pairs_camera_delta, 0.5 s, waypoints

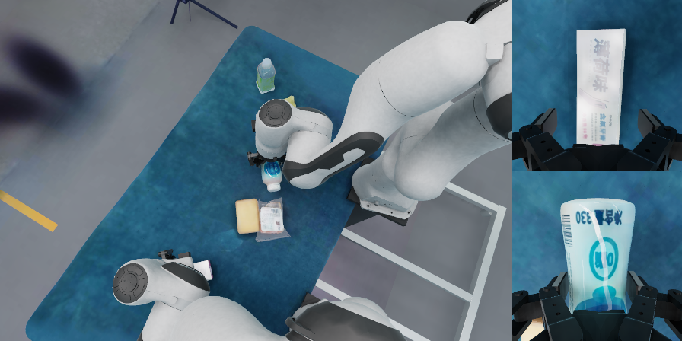R 45 -25 944, 1 30 95, 99 -14 4, 60. L -230 305 852, 0 31 95, 23 93 -30, 85. Camera 989, 0 -30 -95

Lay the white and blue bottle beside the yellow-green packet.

R: position x=+20 y=-27 z=+13 rotation rx=+0.3 ry=+6.1 rz=+20.3 grip=-40 | L: position x=+47 y=-22 z=+9 rotation rx=+0.2 ry=-5.7 rz=-17.2
